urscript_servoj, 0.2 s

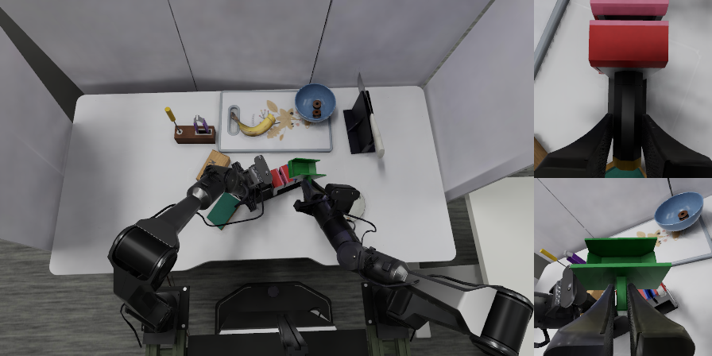R joints 58 77 -34 78 -33 -26, 284 -81 220, 85 34 -41, 10 -86 -50, 9. L joints -30 109 -65 -22 36 53, 315 56 72, 13 -32 -94, -93 -36 0, 25. Camera 59 30 998, 30 -1 -95, -2 -100 0
servoj([1.0173, 1.3376, -0.5890, 1.3612, -0.5760, -0.4609]) # right
rq_move(232) # right
servoj([-0.5210, 1.9056, -1.1321, -0.3771, 0.6317, 0.9285]) # left
rq_move(191) # left

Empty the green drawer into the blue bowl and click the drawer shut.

servoj([1.1821, 1.3324, -0.4320, 1.4637, -0.6472, -0.7492]) # right
rq_move(255) # right
rq_move(255) # left
